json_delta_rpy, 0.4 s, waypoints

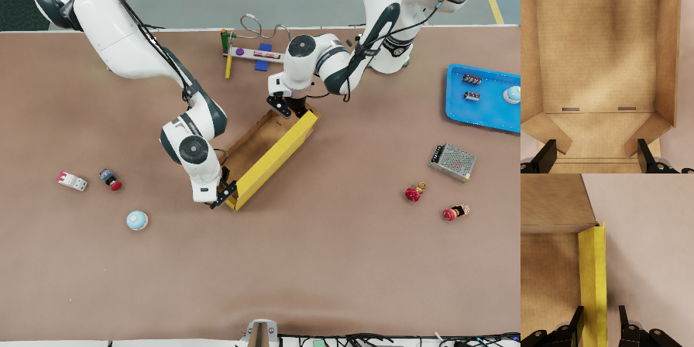R 560 -141 31, 0 1 -100, 73 -68 -1, 40. L 290 127 59, 1 0 -100, -68 -73 -1, 85. Camera 875 20 1044, -35 -1 -94, 0 100 -1

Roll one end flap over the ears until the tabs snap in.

{"right": {"position": {"x": -1.8, "y": -3.0, "z": 2.1}, "rotation": {"roll": -0.4, "pitch": -0.2, "yaw": -0.2}, "grip": 0.44}, "left": {"position": {"x": -1.1, "y": 2.0, "z": -8.0}, "rotation": {"roll": 0.1, "pitch": 0.5, "yaw": 0.0}}}
